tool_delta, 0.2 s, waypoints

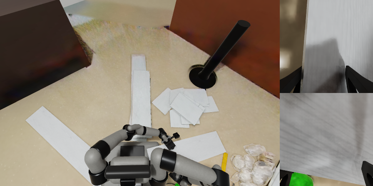R 311 1160 -45, -2 97 23, 69 -15 71, 89. L 301 1164 124, 47 84 -27, 37 -46 -81, 51. Camera 1331, 2 87 49, 100 -2 0

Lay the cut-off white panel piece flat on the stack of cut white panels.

R504500499498502500501 L500507500497499500499
